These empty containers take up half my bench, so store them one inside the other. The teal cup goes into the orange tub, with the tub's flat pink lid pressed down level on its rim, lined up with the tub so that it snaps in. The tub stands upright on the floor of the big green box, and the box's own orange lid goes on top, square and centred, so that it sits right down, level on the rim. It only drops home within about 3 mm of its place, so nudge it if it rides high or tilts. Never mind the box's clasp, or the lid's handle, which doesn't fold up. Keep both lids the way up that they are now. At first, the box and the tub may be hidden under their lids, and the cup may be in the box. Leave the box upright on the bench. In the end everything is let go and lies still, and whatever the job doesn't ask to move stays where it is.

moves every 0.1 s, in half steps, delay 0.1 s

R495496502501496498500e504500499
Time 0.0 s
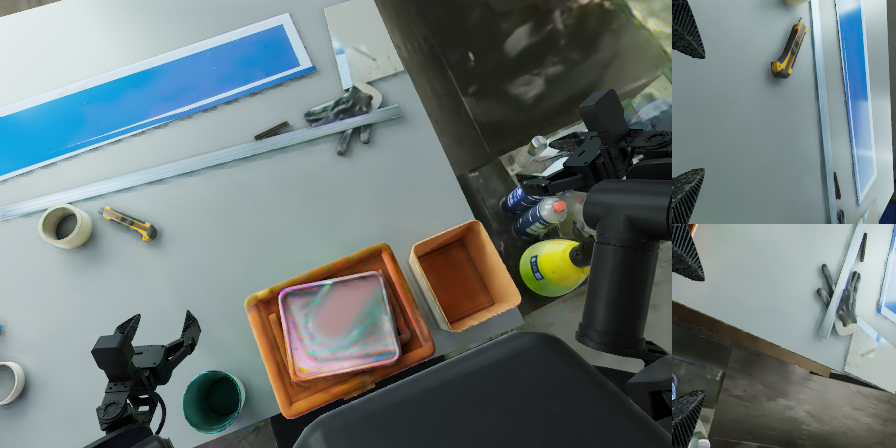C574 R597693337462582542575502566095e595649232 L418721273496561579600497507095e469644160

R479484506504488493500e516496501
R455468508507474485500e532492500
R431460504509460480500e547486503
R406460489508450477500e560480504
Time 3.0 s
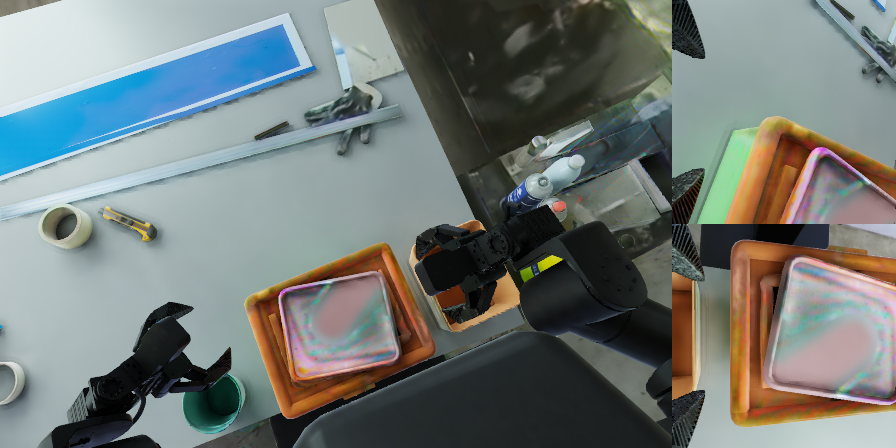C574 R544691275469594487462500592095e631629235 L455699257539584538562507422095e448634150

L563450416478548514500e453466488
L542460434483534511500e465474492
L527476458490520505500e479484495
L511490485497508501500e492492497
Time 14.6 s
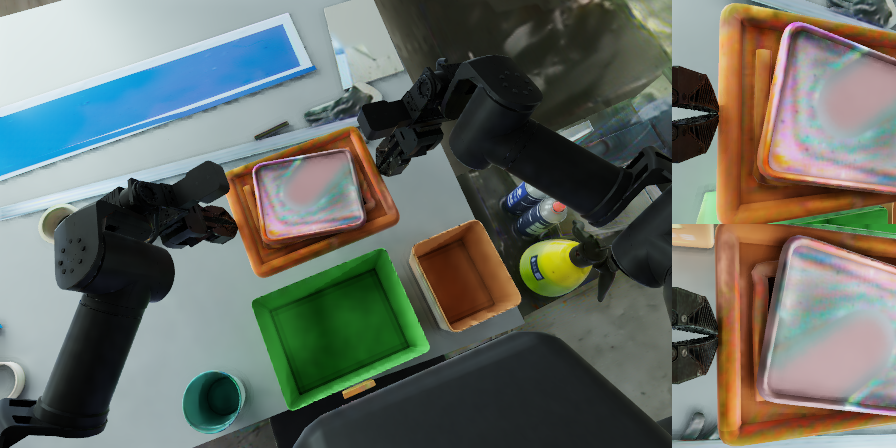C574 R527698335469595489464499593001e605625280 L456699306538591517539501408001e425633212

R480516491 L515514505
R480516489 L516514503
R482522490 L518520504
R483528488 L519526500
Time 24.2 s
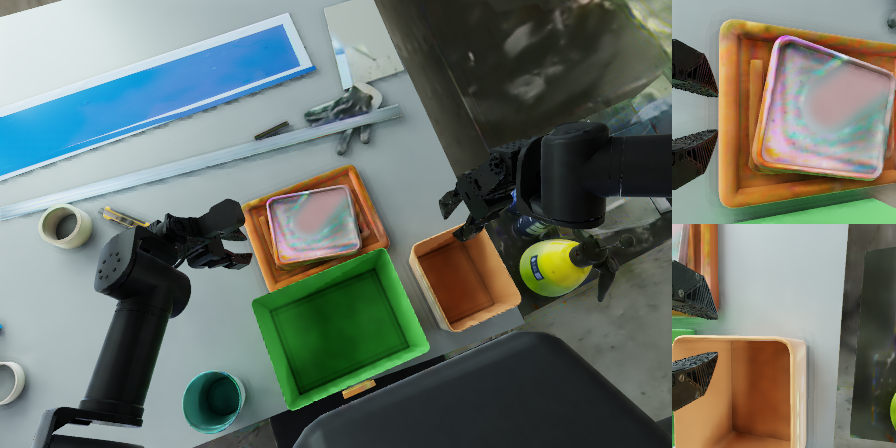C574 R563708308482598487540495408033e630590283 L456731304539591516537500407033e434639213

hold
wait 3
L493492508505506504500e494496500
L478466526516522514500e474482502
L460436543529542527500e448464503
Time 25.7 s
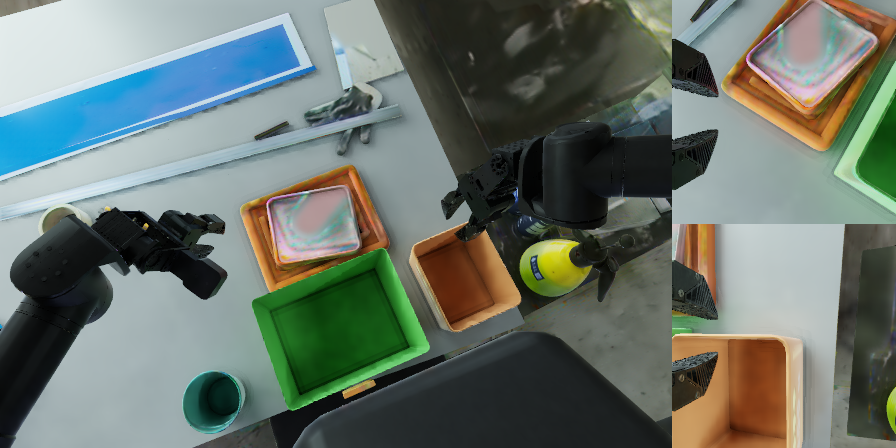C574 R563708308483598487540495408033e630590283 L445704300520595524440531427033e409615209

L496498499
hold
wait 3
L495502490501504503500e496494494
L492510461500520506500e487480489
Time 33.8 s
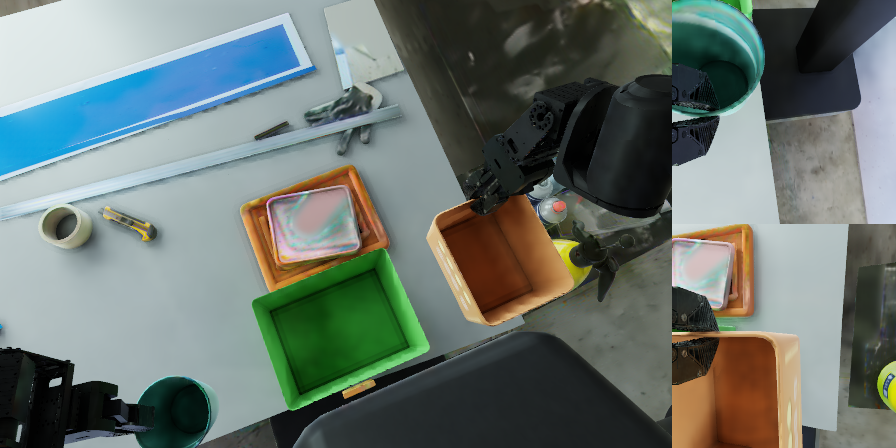C574 R561671306484598487539494408002e639576276 L434673222518596478403514479005e398580175

hold
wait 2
R492496491500510500498
R484494484500520500498
R477492480500522500498
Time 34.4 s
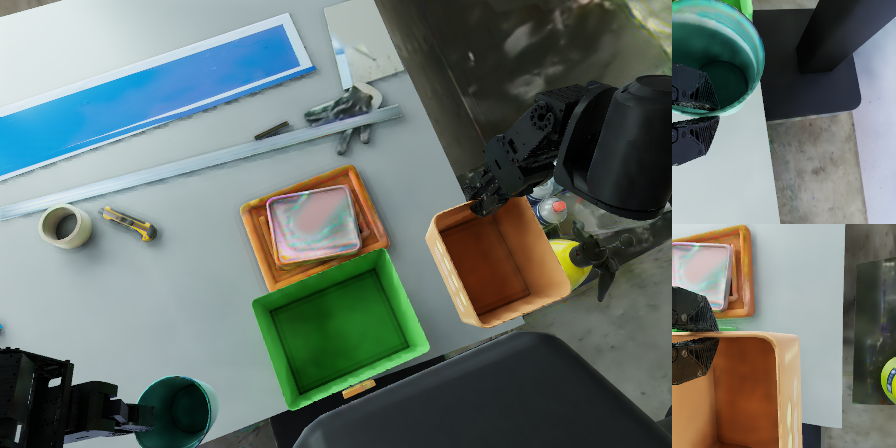C574 R560670305482598488531494405002e638576276 L434672223519596478403514479005e398580175

R486496487500512500498
R486496485500512500498
R483496482500520500498
R476492477500520500498
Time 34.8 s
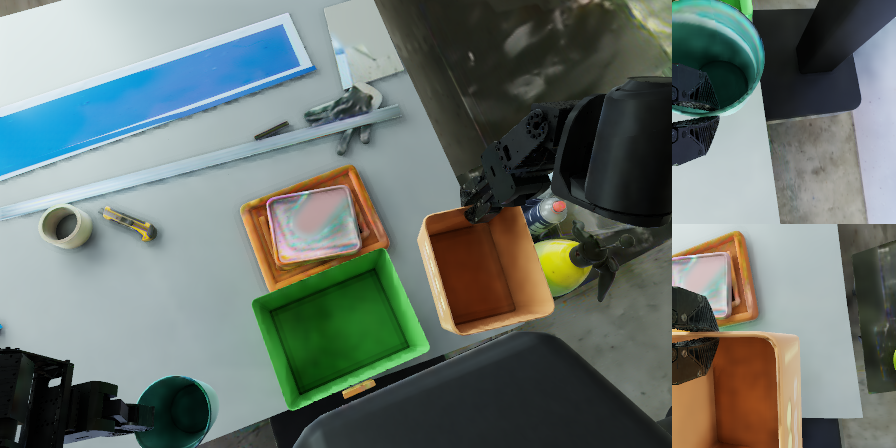C574 R557668301481598490517494402002e636576279 L434672223519596478403514479005e398580175

R485496489502514501498
R485496489500514500498
R485496482500520500498
R479494480500522500498
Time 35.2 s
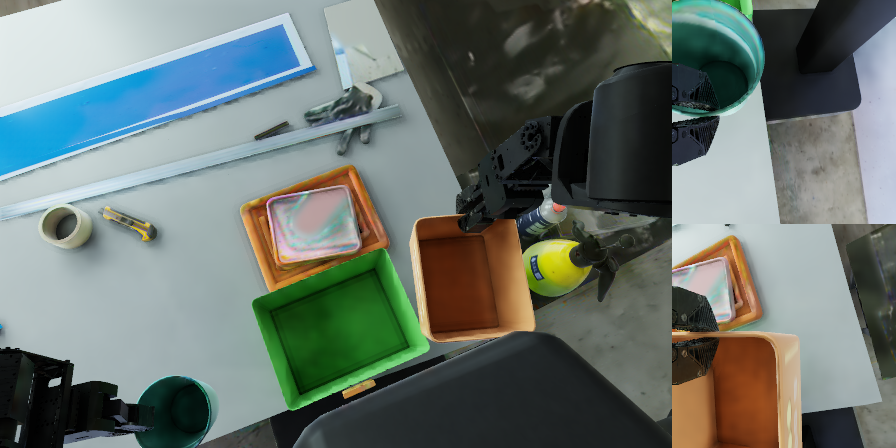C574 R554667297480598494504494400002e634576281 L434672223519596478403514479005e398580175

R486498491500514500498
R484498490499514502498
R484496484500522500498
R482496479498522499498
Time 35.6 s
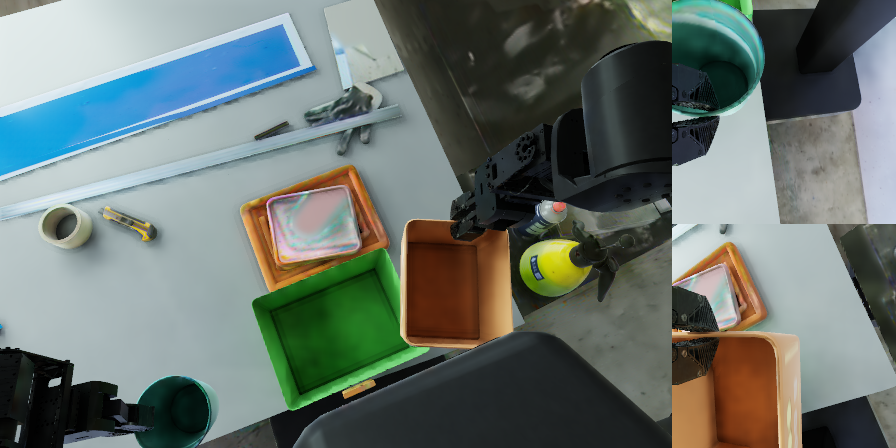C574 R551666294479598497490494401002e632576284 L434672223519596478403514479005e398580175

R486498491500514500498
R486500487500516500498
R483500482498522499498e493490508
R482500479498524499498e494490506
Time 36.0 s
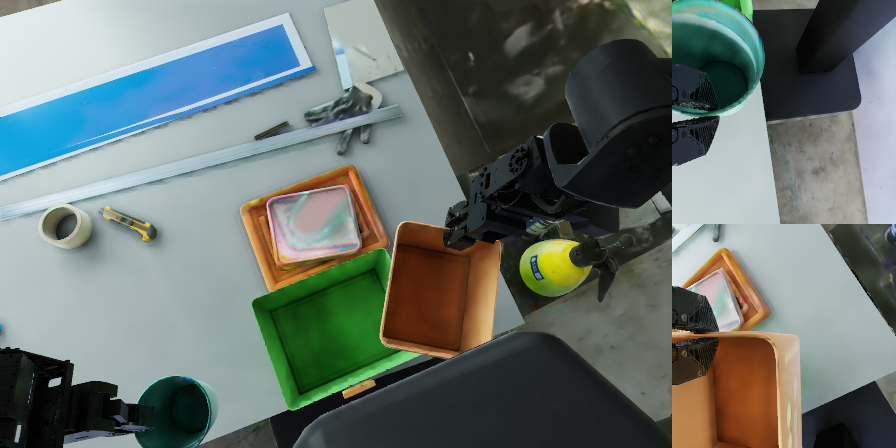C574 R547665290478598499476494403002e630577285 L434672223519596478403514479005e398580175

R492500493503514499498
R489502488500514500498
R484500480498520499498
R481502475498522499498
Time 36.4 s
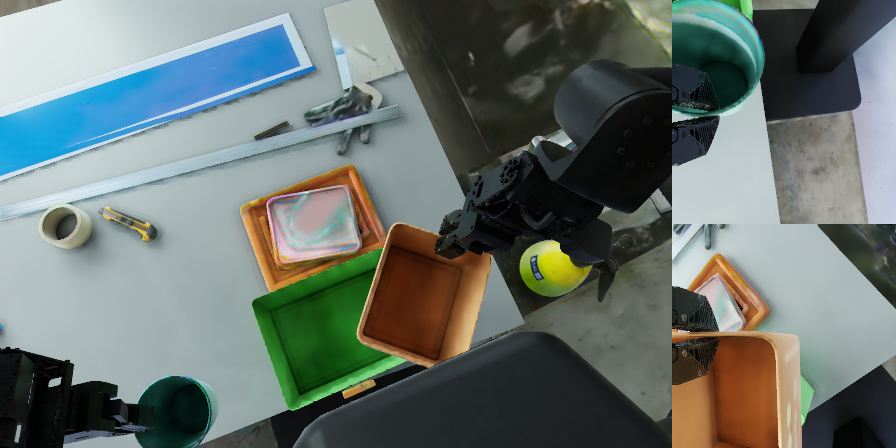C574 R544665288479598503462495408002e629576286 L434672223519596478403514479005e398580175

R489504483500514500498
R491504482498514499498
R486504478498522499498
R482504473498524499498
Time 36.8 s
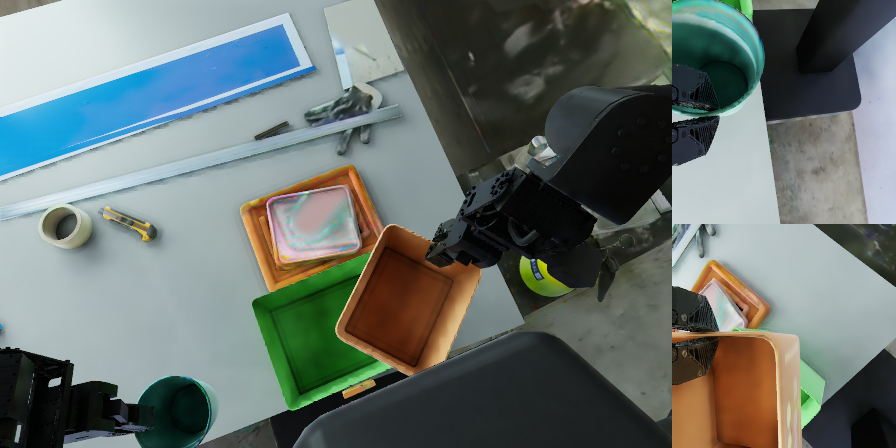C574 R541665286479598507449495414002e629577287 L434672223519596478403514479005e398580175

R491504478498512499498
R491504478498512499498
R486504478498522499498
R483504469497522501498
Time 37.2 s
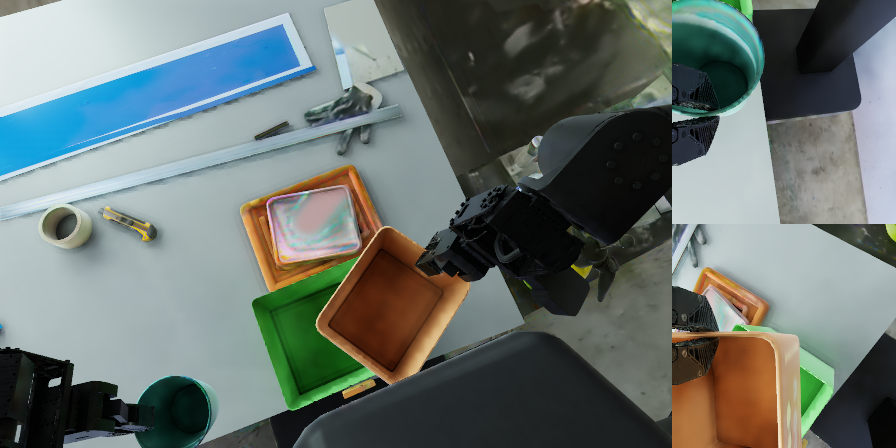C574 R538665283480598509438495422002e628578287 L434672223519596478403514479005e398580175

R493504478498512499498
R491504478498512499498
R484504478498522499498
R483504469496524499498
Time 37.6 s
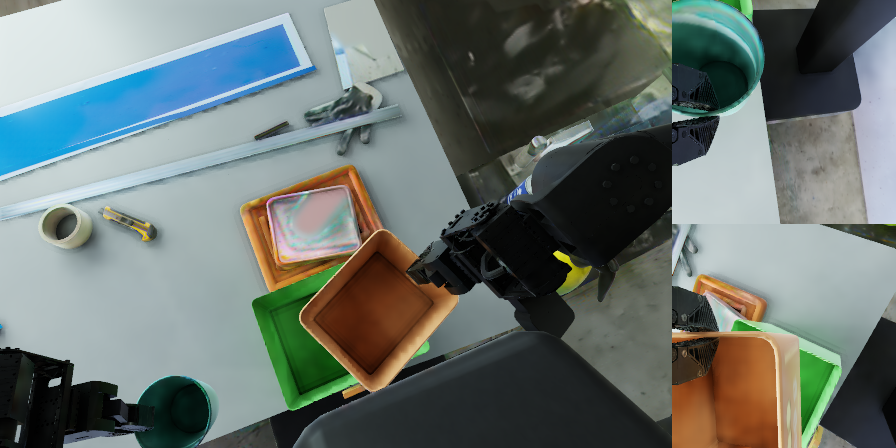C574 R535665279481597512427495432002e626581288 L434672223519596478403514479005e398580175

R491506476498512499498
R489504477498510499498
R486504478498520499498
R481504470498522499498
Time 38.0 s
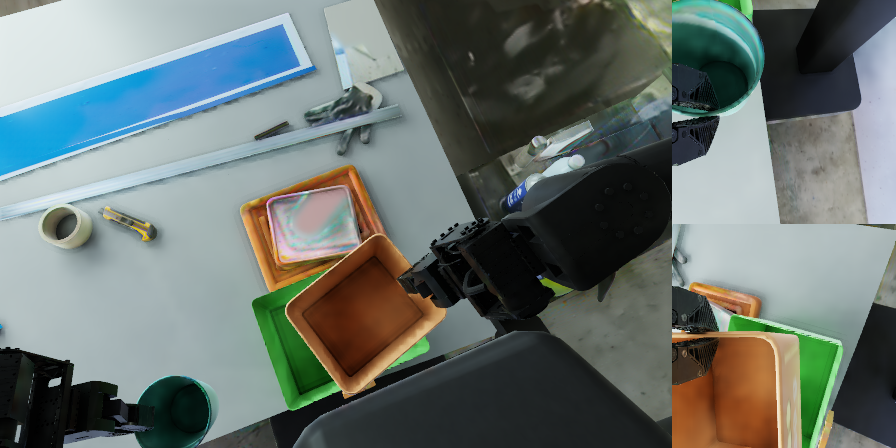C574 R532665276483598514418494442002e623584290 L434672223519596478403514479005e398580175

R489504475498512499498
R489508475498510499498
R486512478500520500498
R483514469498520499498
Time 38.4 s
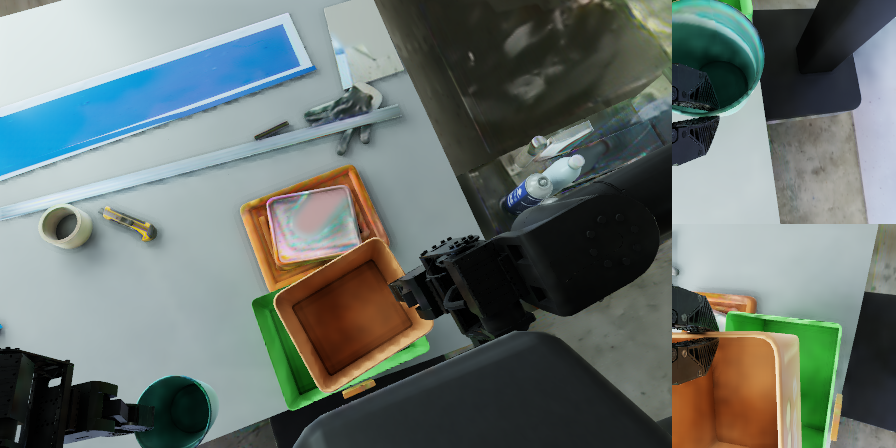C574 R529666273485597517411495454002e619588293 L434672223519596478403514479005e398580175

R489512471496512499498
R492518480497504501498
R497526490500504500498
R499532491
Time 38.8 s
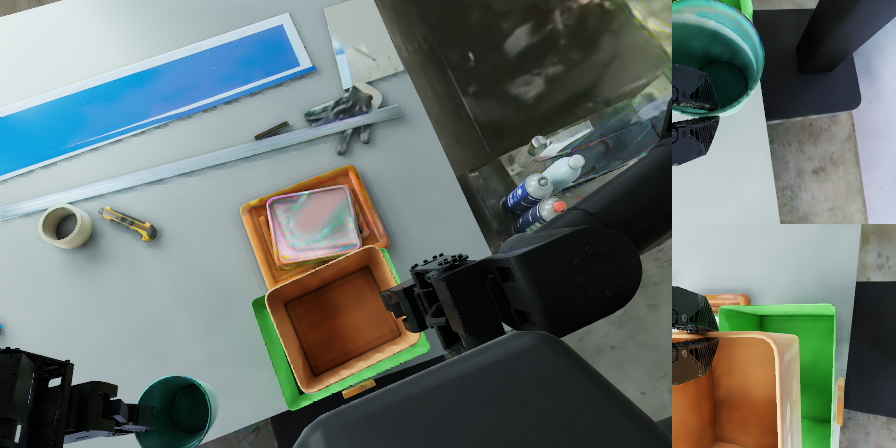C574 R528669270486597518408494460002e614593294 L434672223519596478403514479005e398580175

R499534491498504499498
R499532491
R499532491498504499498
R498532493
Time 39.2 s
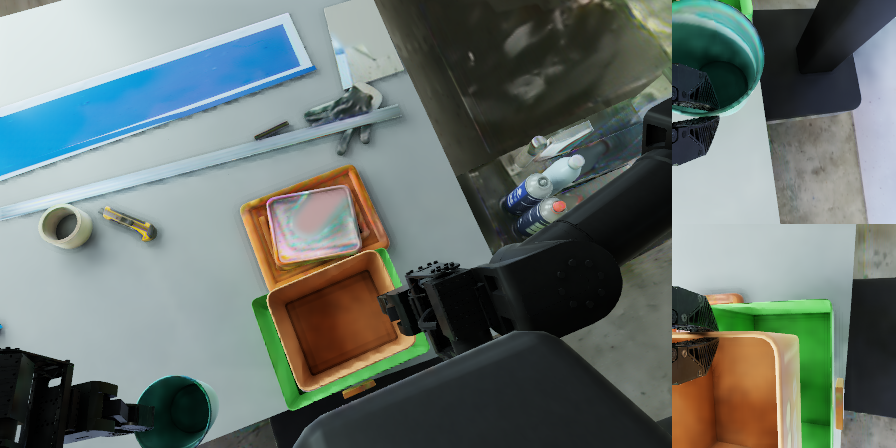C574 R527675269487598518407494463002e613597294 L434672223519596478403514479005e398580175

R500532494
R501532496
R501532496
R501532496
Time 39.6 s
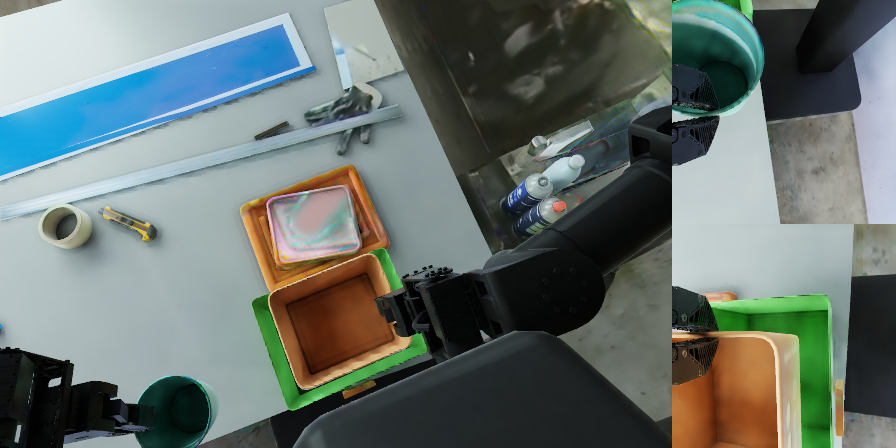C574 R527681269487598517407494464002e612600293 L434672223519596478403514479005e398580175

R501532496
R501522496
R501522496
R499528496
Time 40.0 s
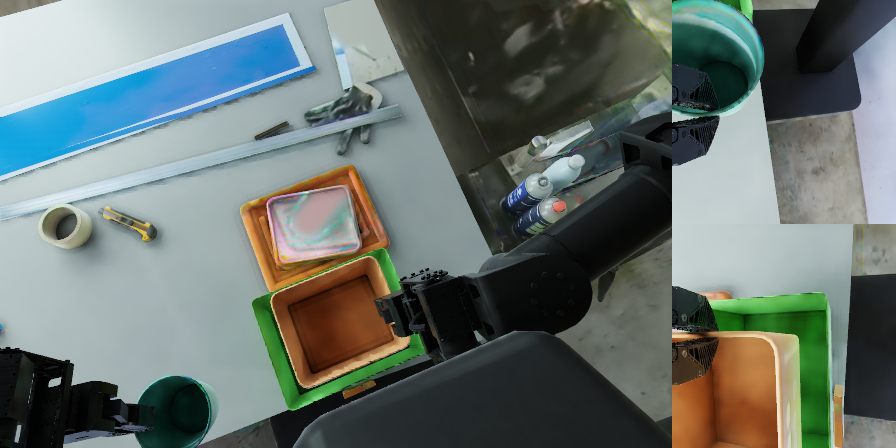C574 R527686269487598517407494464002e612602292 L434672223519596478403514479005e398580175

R501532496
R502532494
R501532496
R502532494
